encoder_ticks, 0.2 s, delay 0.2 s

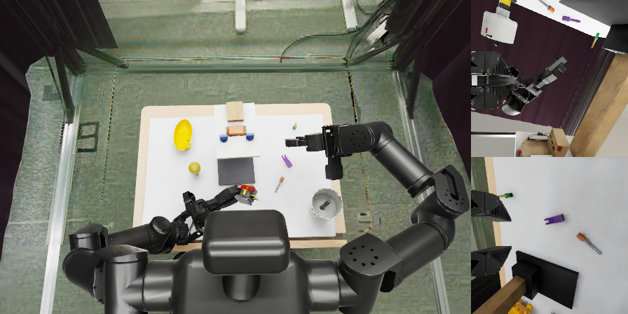R joints -55 -63 67 -94 73 -49 18, 482 -211 144, 35 41 -84, -27 90 33, 41. L joints -22 46 -84 -89 134 15 -56, 297 -11 163, 41 -86 29, 21 40 89, 12. Camera 3 16 1334, 34 -1 -94, -2 -100 1
1421,1334,2813,976,2879,1490,2258,41,1797,2568,1095,1036,3568,2220,1412,12

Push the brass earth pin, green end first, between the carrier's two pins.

1354,1417,2841,1077,3035,1442,2214,42,1797,2568,1095,1036,3568,2220,1412,0
